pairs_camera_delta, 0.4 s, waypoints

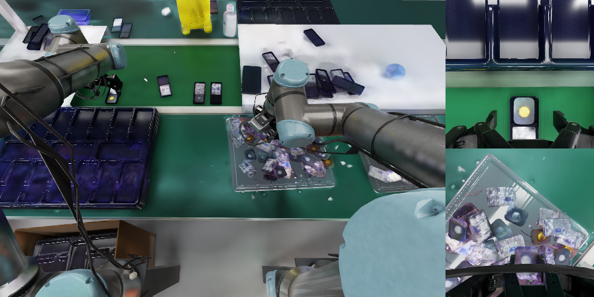R 154 -59 774, -1 36 93, -65 -71 27, 37. L -489 -232 925, -1 47 88, -100 -1 -1, 88. Camera 741, 1 -46 -89

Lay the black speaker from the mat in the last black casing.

R: position x=-127 y=-113 z=+59 rotation rx=-3.9 ry=-13.1 rz=-29.7 grip=-37 | L: position x=+1 y=-30 z=-89 rotation rx=+0.3 ry=+0.1 rz=+0.3
